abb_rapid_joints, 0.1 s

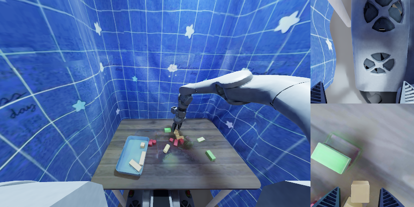R joints 23 -18 -123 -53 109 -61 5, 458 -158 48, 8 6 -99, 52 -85 -1, 59. L joints 117 0 0 -106 -1 55 1, -89 241 -283, 7 2 -100, 1 -100 -2, 119. Base. Camera -121 23 648, 87 1 -49, 0 -100 -1
T_ROB_R: MoveAbsJ [23.2,-18.3,-123.4,-53.3,108.6,-60.6,4.7], vmax, fine, tool0;
T_ROB_R: g_MoveTo 59.5;
T_ROB_L: MoveAbsJ [117.0,0.5,-0.4,-105.9,-0.7,54.8,1.2], vmax, fine, tool0;
T_ROB_L: g_MoveTo 119.2;
Set_base [0.0,0.0,0.0];

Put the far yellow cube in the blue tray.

T_ROB_R: MoveAbsJ [22.1,-17.7,-123.7,-52.0,107.9,-59.8,5.4], vmax, fine, tool0;
T_ROB_R: g_MoveTo 60.6;
